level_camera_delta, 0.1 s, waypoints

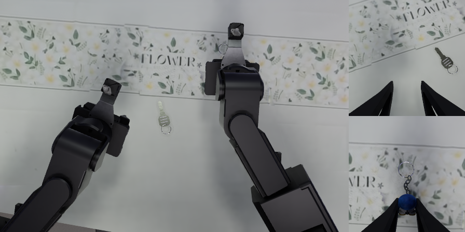R 128 733 160, 2 92 40, 100 -1 -2, 25. L -110 702 58, 18 89 41, 92 0 -39, 41. Camera 778, 2 100 8, 100 -2 0

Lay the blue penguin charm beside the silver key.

R481492445504479502493 L500500500500501499502
